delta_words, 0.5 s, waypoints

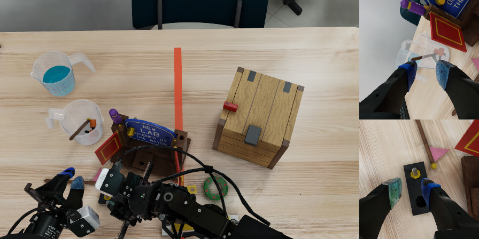R -140 802 195, -67 71 24, 34 1 94, 22. L -206 732 223, 29 23 93, 36 87 -33, 23. Camera 865, 0 90 43, 100 0 0

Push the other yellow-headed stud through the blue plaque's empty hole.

R left 18 down 24 away 9 tipaway 0 open 1 L right 0 tipaway 0
